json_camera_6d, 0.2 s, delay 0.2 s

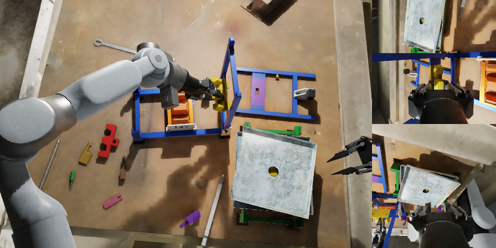R 394 115 945, -63 40 67, 20 91 -36, 33. L 101 -80 1085, 66 21 72, -75 25 61, 22. Camera 1149, 0 -32 -95
{"right": {"position": [0.394, 0.115, 0.945], "rotation": [0.750, 0.093, 0.655, 0.201, 0.911, -0.359], "gripper": 0.033}, "left": {"position": [0.101, -0.080, 1.085], "rotation": [0.053, 0.947, -0.317, -0.751, 0.247, 0.613], "gripper": 0.022}}

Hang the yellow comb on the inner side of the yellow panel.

{"right": {"position": [0.394, 0.115, 0.945], "rotation": [0.750, 0.092, 0.655, 0.201, 0.912, -0.358], "gripper": 0.033}, "left": {"position": [0.101, -0.077, 1.089], "rotation": [0.061, 0.946, -0.319, -0.613, 0.288, 0.736], "gripper": 0.000}}
